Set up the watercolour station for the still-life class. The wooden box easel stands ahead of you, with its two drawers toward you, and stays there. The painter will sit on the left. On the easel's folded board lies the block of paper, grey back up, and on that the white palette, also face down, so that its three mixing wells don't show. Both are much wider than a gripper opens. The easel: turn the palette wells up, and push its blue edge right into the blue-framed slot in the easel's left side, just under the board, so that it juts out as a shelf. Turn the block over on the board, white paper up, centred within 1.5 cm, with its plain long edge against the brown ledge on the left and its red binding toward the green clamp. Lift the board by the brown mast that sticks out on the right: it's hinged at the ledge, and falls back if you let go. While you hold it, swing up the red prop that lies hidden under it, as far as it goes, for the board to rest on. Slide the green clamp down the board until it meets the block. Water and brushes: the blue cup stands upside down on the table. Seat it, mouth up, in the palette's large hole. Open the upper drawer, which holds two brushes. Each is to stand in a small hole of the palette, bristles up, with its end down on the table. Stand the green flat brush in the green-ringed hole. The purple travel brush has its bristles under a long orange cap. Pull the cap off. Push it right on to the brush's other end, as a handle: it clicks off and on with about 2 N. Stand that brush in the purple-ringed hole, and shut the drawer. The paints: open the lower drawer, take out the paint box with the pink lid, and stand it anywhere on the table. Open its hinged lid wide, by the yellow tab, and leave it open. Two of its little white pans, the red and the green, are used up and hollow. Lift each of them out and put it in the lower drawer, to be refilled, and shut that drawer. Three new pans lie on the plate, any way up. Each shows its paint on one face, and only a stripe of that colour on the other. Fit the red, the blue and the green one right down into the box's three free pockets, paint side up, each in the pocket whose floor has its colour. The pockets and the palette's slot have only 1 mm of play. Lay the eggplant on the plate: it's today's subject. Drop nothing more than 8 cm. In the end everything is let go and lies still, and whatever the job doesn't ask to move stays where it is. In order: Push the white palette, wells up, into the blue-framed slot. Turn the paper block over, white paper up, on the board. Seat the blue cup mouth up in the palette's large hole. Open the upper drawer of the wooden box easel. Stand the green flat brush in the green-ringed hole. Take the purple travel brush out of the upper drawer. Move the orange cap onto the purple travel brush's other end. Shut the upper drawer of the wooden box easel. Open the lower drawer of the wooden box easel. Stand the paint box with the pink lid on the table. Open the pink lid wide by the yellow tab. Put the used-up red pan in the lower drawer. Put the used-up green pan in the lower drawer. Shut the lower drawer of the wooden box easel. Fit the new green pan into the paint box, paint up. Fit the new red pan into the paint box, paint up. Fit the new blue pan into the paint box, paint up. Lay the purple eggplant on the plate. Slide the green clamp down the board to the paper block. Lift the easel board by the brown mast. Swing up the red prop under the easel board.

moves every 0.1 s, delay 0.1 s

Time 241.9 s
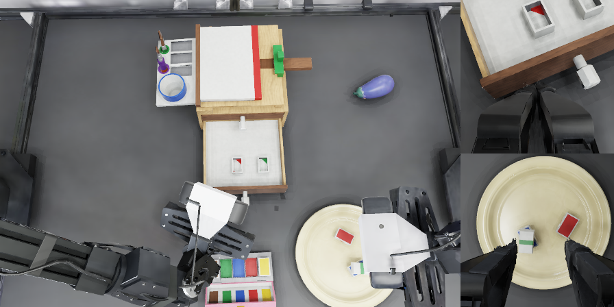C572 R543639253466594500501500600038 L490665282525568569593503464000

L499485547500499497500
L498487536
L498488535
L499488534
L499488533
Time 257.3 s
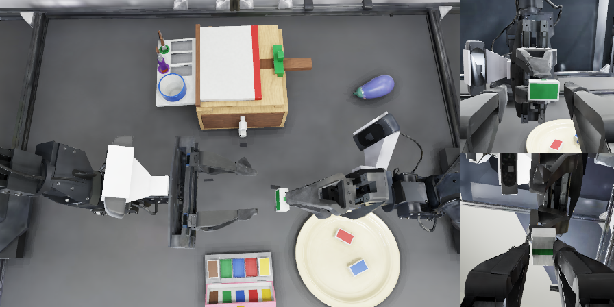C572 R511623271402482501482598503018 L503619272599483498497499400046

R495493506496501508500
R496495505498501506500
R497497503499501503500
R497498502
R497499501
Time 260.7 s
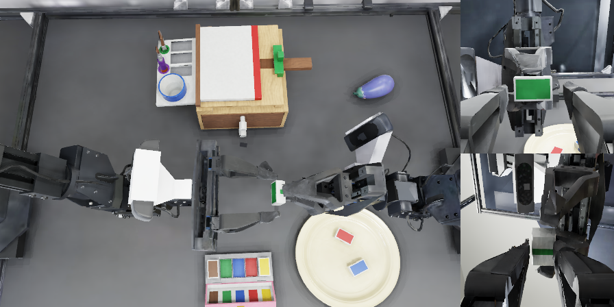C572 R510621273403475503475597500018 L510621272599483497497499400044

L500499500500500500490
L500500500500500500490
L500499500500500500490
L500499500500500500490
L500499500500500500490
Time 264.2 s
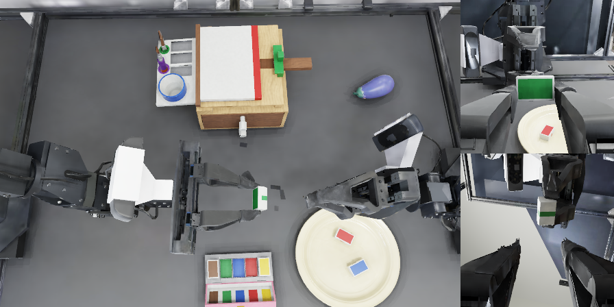C572 R522624269401485497485599505033 L504622269600499495495496400029

R515509476514490483500 L493526488496503524500
R511510479516490484500 L492526488497503524500
R509512479517490485500 L493525488498502523500
R510513482518490485500 L493523488498502523500
R512514483519490485500 L493520487498502523500
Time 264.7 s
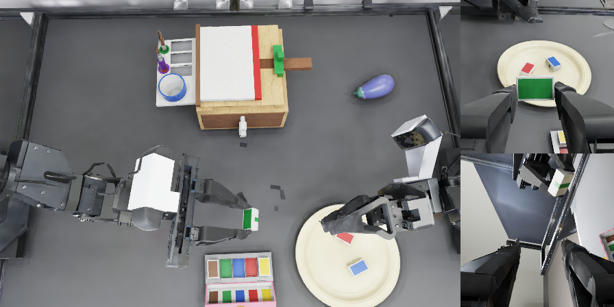C572 R526627260402511483506596527033 L501633263594534489493490401029

R511511486519490487500 L494519488499501523500
R511510487519490488500 L495518488500500522500
R509507488519490489505 L497519487501500522500
R508506489519490489505 L499521486501500522500
R508505489519490489500 L497523487502500523500
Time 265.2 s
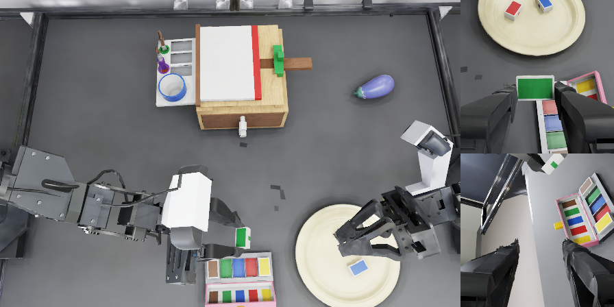C572 R531632256409535476518582554037 L499641258577563488495487401029

R508505490519490490500 L494524488502500524500
R508506491519489490500 L493522489503499523500
R507505491518489489500 L493521489503498523500
R506503493518489489500 L493521488504498523500
R506502493518489490500 L493520489505498523500
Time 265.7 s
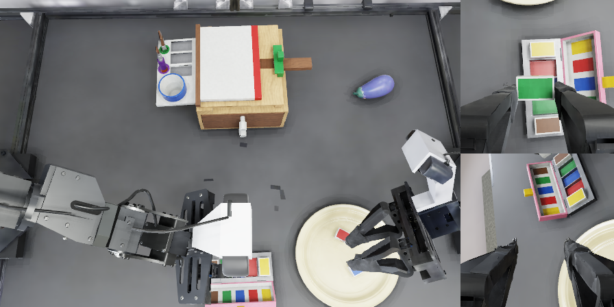C572 R535635252421557476520561577038 L496650252551586492500491400029

R505502494517489489500 L493521489506498522500
R504502494517489488500 L493521490507498522500
R503502495514491487500 L493523493505498516500
R502503495512492488500 L492522497503499510500
R501503496510493490500 L494520500502499506500
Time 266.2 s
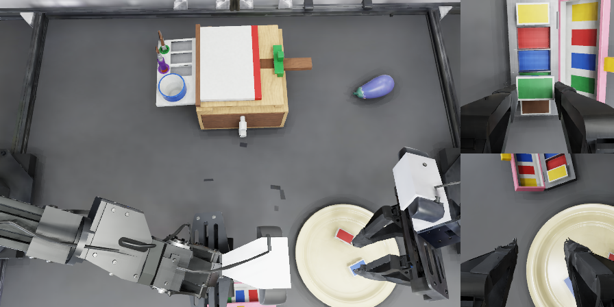C572 R537636251436574481515536592038 L493659248526596500503499400029

R503503497512492489500 L497512501501499503500
R505504498514491488500 L499505500
R506504499516490486500 L500501500
R506504500516490485500
R506503501513493488500
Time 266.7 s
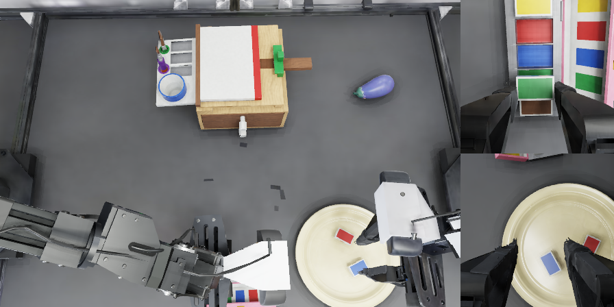C572 R540639252453588491507514599038 L492662249524597500503500400029

R505502502510494491500
R506502502509495492500
R506502502508495492500
R503501500505497495500
R500500499502499498500
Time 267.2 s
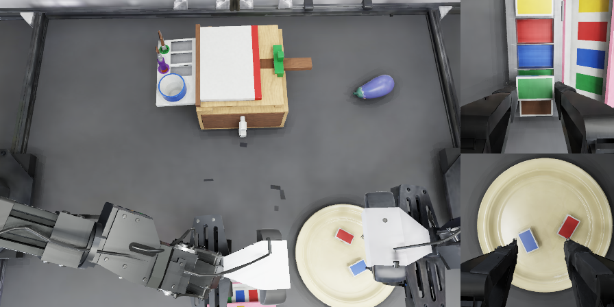C572 R543640253464593499502501600038 L492662249524597501504500400029

R499499497
R499499497
R499499497
R499499497
R499499498
hold
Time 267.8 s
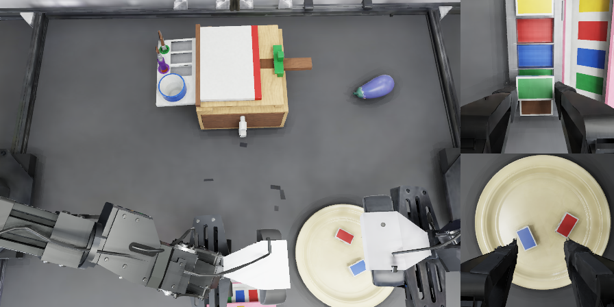C572 R543640253465594500501500600038 L492662249524597501504500400029

hold
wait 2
L498505500501500501500
L497509500
L496511500
L496510500500500502500
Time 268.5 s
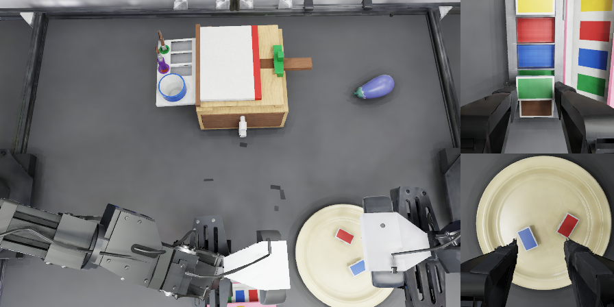C572 R543640253465594500501500600038 L492664249524597501504500400029

L494510501
L495508501
L497506501
L499503501500500500500
L501499500500500498500
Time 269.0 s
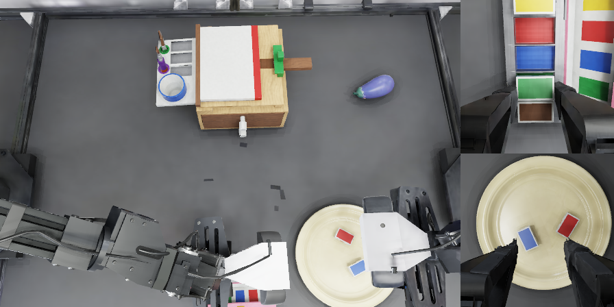C572 R543640253465594500501500600038 L492666249523597501504500400029

hold
hold
L498500500
L497500501
L498500501
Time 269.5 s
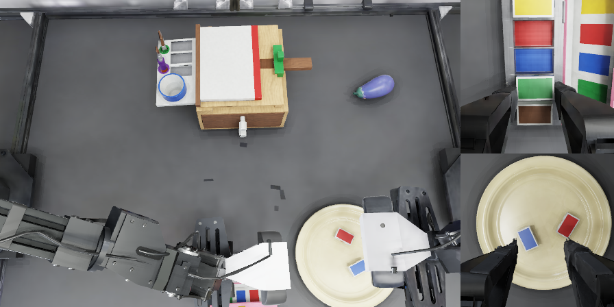C572 R543640253465594500501500600038 L493666248524597501505500400029

hold
L499498500
L499498500
L500498500
hold
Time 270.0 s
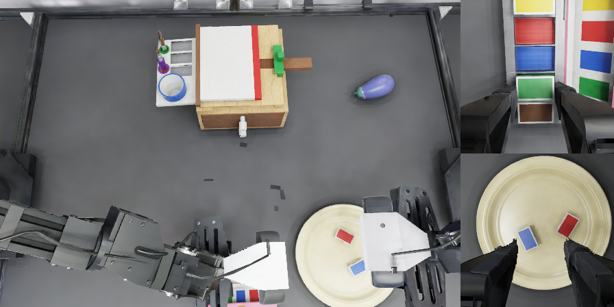C572 R543640253465594500501500600038 L492666249524597501504500400029

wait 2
L502500500
L505500499
L505501500
L506501500
L504502500
L501503500
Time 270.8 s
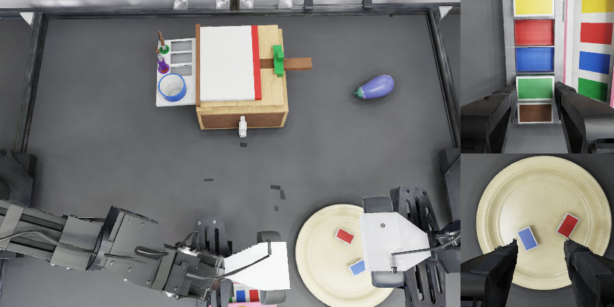C572 R543640253465594500501500600038 L493666248524597501504500400029

L502503501
L501504501
L501503501
L501504501
L501504501
L501504501
L501503500
L501502500
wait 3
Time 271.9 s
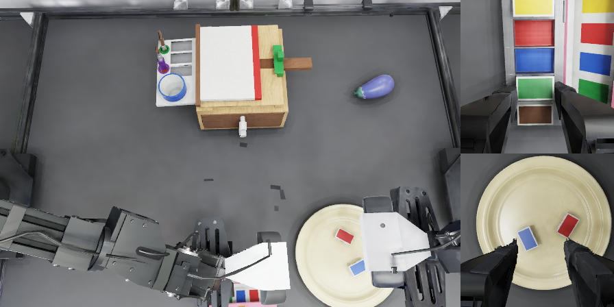C572 R543640253465594500501500600038 L493666248524597501504500400029

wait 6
L500500500500500500514
L500500500500500500507
hold
hold
hold
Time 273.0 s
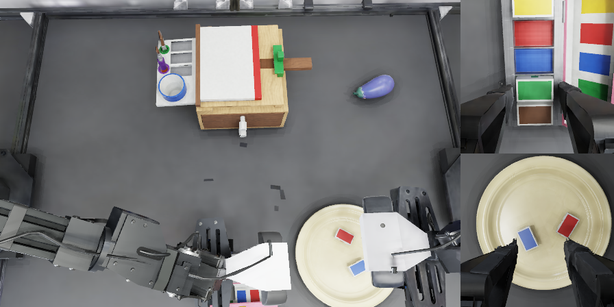C572 R543640253465594500501500600038 L493666248524597501504500400036

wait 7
R498505502503492497500 L498487501
R497509502505484494500 L495475501
R497510505506482493500 L492462505503501495500
R498509507505483494500 L491455507505501490500
R499507506503488496500 L490466507505500492500
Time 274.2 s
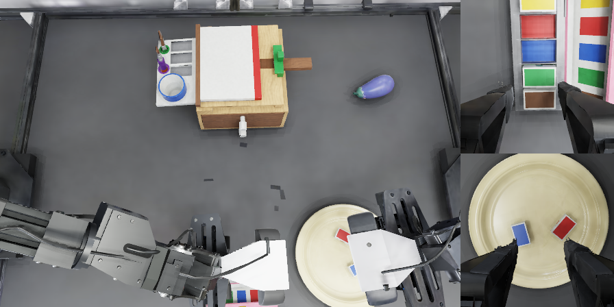C572 R542643253471596500478494597038 L491656250528596504504503400036

R500507506502487495500 L486475509507501488500
R500508507503484494500 L481479514508502484500
R499509508503481494500 L478476516507504480500
R499510508502480494500 L477476517506505479500
R499510508501480494500 L475476518502507479500
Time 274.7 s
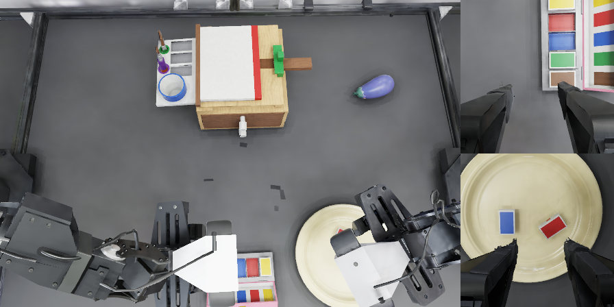C572 R543646256479598497451492587038 L485645256551585512504511401036

R500510508501480494500 L472477518500508479500
R500509507500481495500 L471476519496508480500
R501508507499482496500 L471477522494507482500
R501506506499488497500 L478485517495505488500
R503507506498488496500 L478486516495504489504
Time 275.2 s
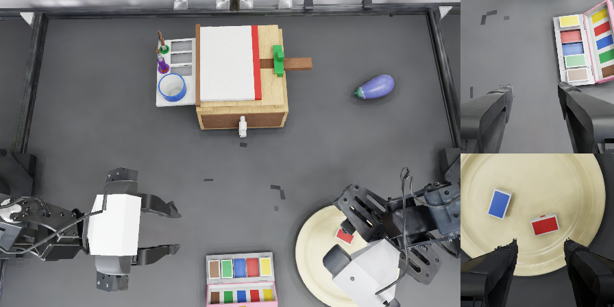C572 R543650258486599493428495569038 L475634262574568502497506400036

R506510506498485495500 L474485517494504488500
R505509506498488496500 L478488516495503490500
R503517505498491497500 L478489516496501489500
R501523504498493498500 L479490514497501489500
R501525504499494499500 L480490514497501489500
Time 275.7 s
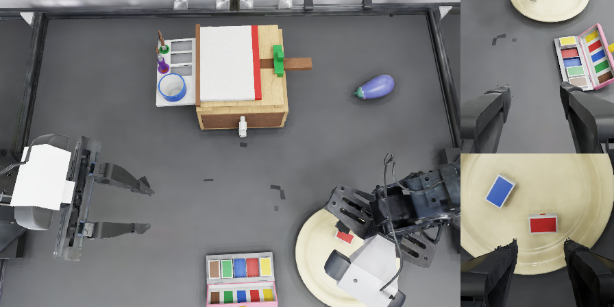C572 R543655260491599489414498552038 L466623269587549493491501400040

R503518503499497499500 L486498509498500493500
R504511502 L490499508498499495500
R505506502 L491499506498499496500
R506504503 L492499508498499496500
R506504502 L493501507499499497500
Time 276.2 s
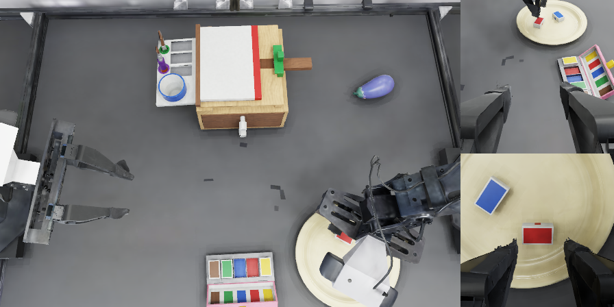C572 R542659260491599488413498549038 L462618272592538492491500400040

R506504502 L494502506499499498500
R504503502 L494503505499499498500
R503501501 L494504506499499499500
L495503506499499499500
L496504505
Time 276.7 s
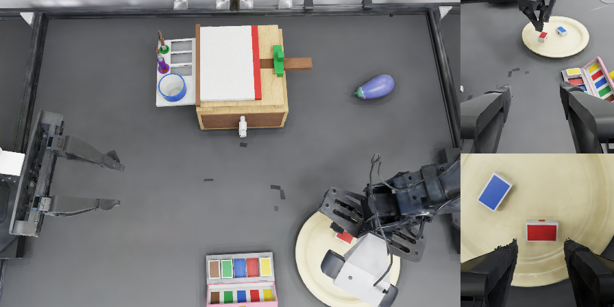C572 R543660261493599488413499550038 L460615274595531492491501400040

L497508503
L498510501
L499510501
L499509501
L499509501
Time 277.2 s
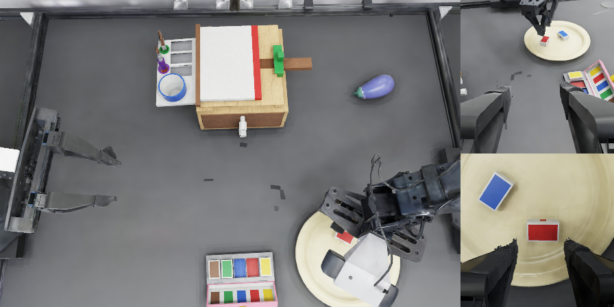C572 R543660261493599488413500550038 L459614275595530492491502400040

L499509501
L500507501
L500504501
hold
hold
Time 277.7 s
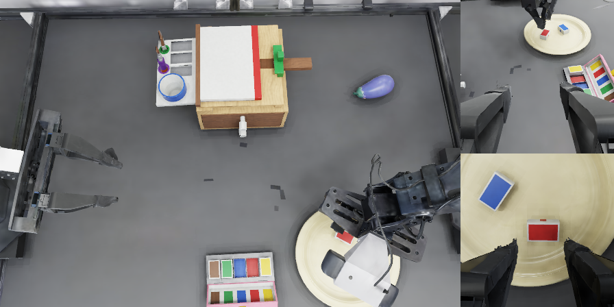C572 R544660261493599488413500550038 L459616275595532493492500400040

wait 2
R503507501500500499500
R505513501500500498500
R507517501500500497500
R507516501501500497500
R505512501
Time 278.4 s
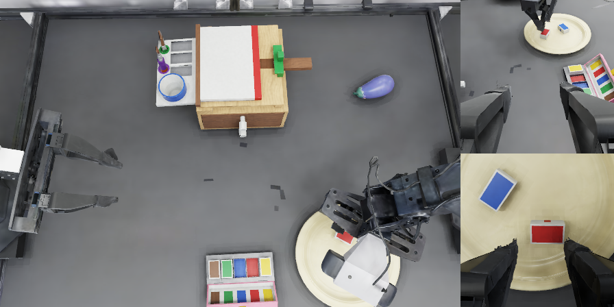C572 R545664261495599488413501549038 L459617275595532492492500400040

R503510500
R501510499
R501509499
R498506498499500500500
R496504498499500501500
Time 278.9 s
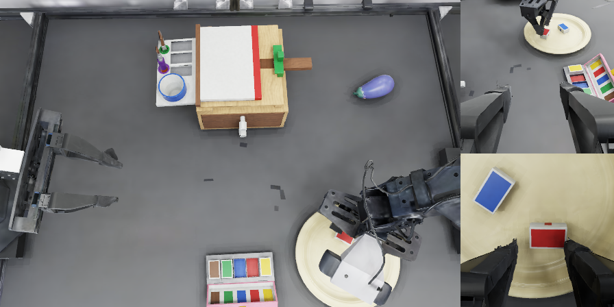C572 R545666261495599489413501550038 L459617275595532492492500400040

R495503498
R496502499
R497501499
R497501498
R497500499
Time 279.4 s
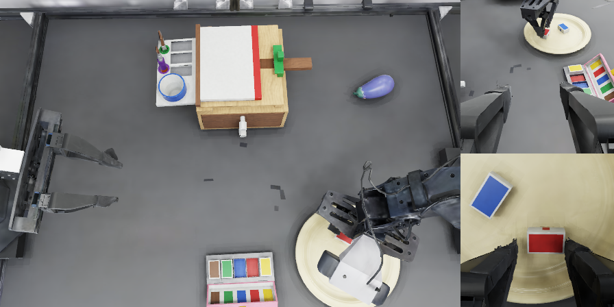C572 R544667261494599488413501550038 L459617275595532492492500400040

R497500499
R497500499
R498500499
R498500499
hold
hold
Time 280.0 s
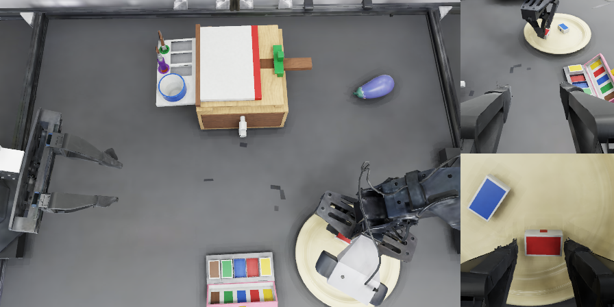C572 R544667261494599488413501550038 L459617275595532492492500400040

R500500500500500501495
R500500500500500501495
R501500500500500501490
R501499500500500500490
R502499500500500500490
R502499500500500500490
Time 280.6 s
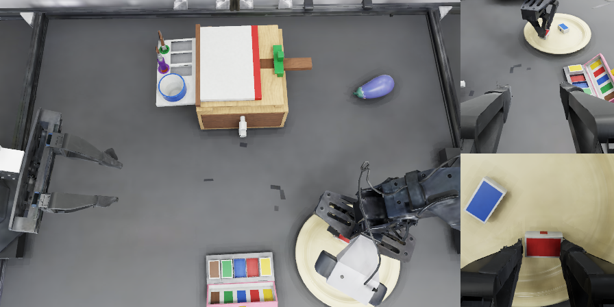C572 R543667261493599488413500550029 L459617275595532492492500400040

R502500500500500500495
R502500500500500500495
R501500500500500500495
R501500500500500500505
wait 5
R494487499500500502500
R488475498499500504500
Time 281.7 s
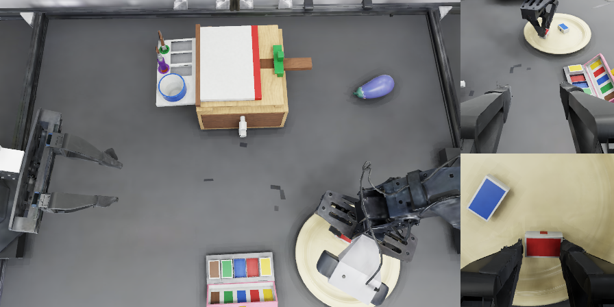C572 R544666261493599488413499550029 L459617275595532492492500400040

R485469497500504501500
R485469496501508496500
R479480493501513493500
R471489490501516494500
R467498488502518494500
